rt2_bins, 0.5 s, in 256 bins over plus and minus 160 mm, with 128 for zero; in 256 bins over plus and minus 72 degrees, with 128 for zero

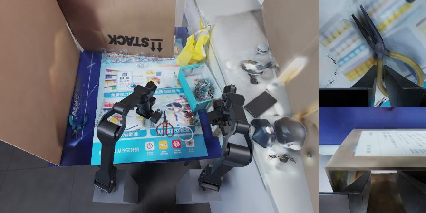R 291 -345 81, 3 -19 -98, 100 8 1, 27. L 354 70 23, 0 0 -100, -52 -85 0, 7. Camera -97 5 918, 50 -2 -86, -1 -100 2

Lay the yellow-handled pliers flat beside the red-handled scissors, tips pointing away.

0 128 124 117 128 128 127 130 128 128 124 128 128 129 193
